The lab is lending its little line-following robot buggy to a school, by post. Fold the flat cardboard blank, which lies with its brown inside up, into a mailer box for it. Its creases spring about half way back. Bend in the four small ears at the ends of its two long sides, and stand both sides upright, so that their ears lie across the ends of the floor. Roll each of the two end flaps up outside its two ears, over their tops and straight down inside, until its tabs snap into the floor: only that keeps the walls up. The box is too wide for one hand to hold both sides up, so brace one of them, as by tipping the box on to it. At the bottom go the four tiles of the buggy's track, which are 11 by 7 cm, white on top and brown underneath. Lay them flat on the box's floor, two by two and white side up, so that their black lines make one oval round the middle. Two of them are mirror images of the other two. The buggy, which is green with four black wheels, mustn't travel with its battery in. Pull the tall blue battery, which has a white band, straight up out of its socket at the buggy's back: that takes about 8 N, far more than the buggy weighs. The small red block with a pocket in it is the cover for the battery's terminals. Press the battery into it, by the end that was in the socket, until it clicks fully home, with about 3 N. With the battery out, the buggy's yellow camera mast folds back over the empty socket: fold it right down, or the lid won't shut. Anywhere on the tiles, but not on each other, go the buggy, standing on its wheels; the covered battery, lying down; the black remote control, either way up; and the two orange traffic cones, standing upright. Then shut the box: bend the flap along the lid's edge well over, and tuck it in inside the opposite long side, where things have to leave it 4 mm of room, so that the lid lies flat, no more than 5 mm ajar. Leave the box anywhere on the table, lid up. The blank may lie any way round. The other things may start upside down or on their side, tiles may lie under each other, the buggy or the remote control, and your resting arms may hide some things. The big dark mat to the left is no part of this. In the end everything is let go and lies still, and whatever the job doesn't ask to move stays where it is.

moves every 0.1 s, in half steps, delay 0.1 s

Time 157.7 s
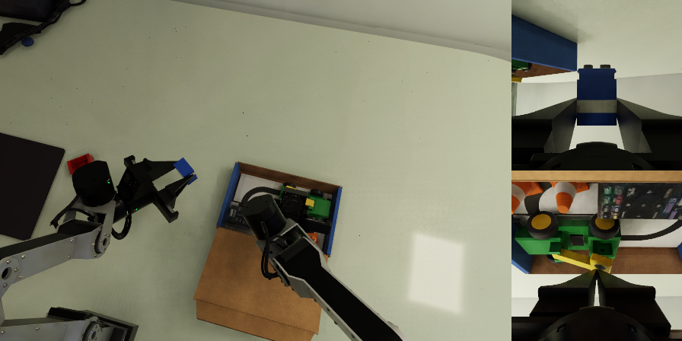C570 R519674302518570569403500526000 L462664316569539561434500575038

R494530501 L434500515500466500490
R496522501 L448498513500472500490
R500514498 L447500511502472500490
R501508498 L434500515502466500490
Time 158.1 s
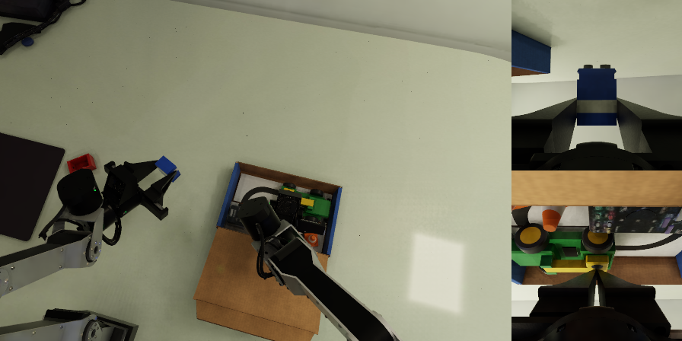C570 R518678303518570569403499526000 L453664318557539572422500562038

R503508497 L447500511502474500490
R503508497 L447500510500474500490
R503508497 L432500515500466498490
R501506498 L445498512502472500490
